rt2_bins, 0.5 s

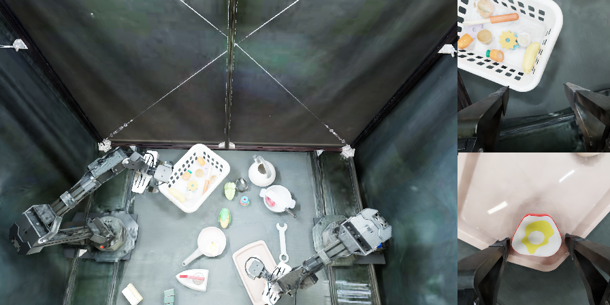R -176 -188 24, 3 3 -100, 85 -52 1, 60. L 159 250 247, 1 -34 -94, -96 24 -9, 62. Camera -219 15 1247, 45 -2 -89, 1 -100 3

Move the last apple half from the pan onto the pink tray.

0 135 141 147 127 128 118 0 128 128 128 128 128 128 0
